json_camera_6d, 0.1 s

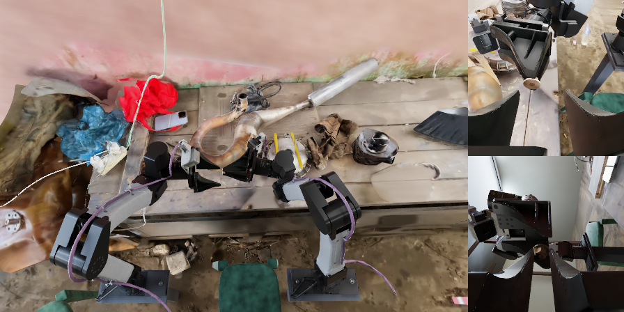R -24 46 885, -98 -18 5, -5 53 85, 21. L -56 62 872, 100 -1 10, 7 84 -54, 59. Camera 981, -2 -51 -86
{"right": {"position": [-0.024, 0.046, 0.885], "rotation": [0.181, -0.831, 0.527, -0.054, 0.526, 0.849], "gripper": 0.021}, "left": {"position": [-0.056, 0.062, 0.872], "rotation": [0.075, -0.544, -0.836, 0.065, 0.839, -0.540], "gripper": 0.059}}

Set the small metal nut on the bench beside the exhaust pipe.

{"right": {"position": [-0.024, 0.046, 0.885], "rotation": [0.181, -0.830, 0.528, -0.054, 0.527, 0.848], "gripper": 0.000}, "left": {"position": [-0.045, 0.049, 0.871], "rotation": [0.073, -0.532, -0.843, 0.100, 0.845, -0.525], "gripper": 0.056}}
